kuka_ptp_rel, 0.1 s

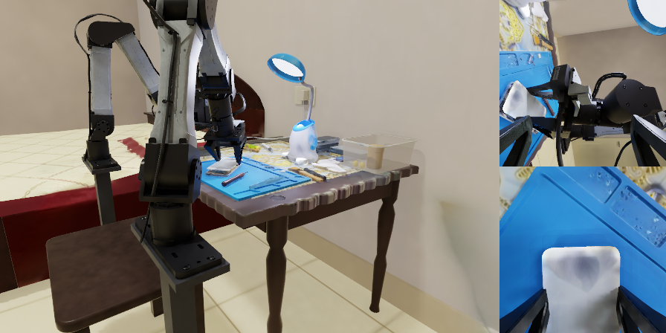R joints 48 112 74 -34 3 8, 292 -1 24, 26 20 -95, 63 -78 1, 60. L joints -5 95 33 47 71 -68, 316 121 149, 22 -97 -9, -10 -11 99, 86. Camera -151 -736 241, 55 79 -27, 82 -58 0

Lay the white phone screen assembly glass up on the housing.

R: GRIP(56.2)
L: GRIP(86.3)
